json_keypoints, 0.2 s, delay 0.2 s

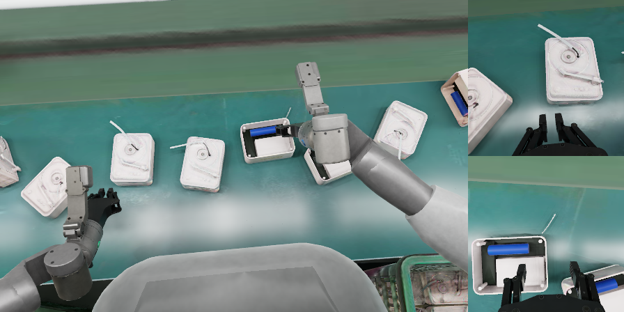R 454 -149 92, 46 5 -89, 11 -99 0, 60. L 326 294 72, 70 0 -71, 1 -100 1, 13. Camera 116 15 921, 31 -2 -95, -6 -100 0
{"right": {"points": [399.4, -155.3, 198.3, 450.0, -109.4, 91.9, 458.7, -188.8, 91.8]}, "left": {"points": [241.4, 293.5, 157.3, 326.2, 277.4, 72.3, 325.9, 310.4, 72.1]}}

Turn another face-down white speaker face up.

{"right": {"points": [422.0, -150.7, 176.1, 465.5, -128.6, 65.2, 469.3, -162.0, 65.1]}, "left": {"points": [241.4, 293.4, 157.3, 326.2, 276.9, 72.2, 325.8, 310.9, 72.1]}}
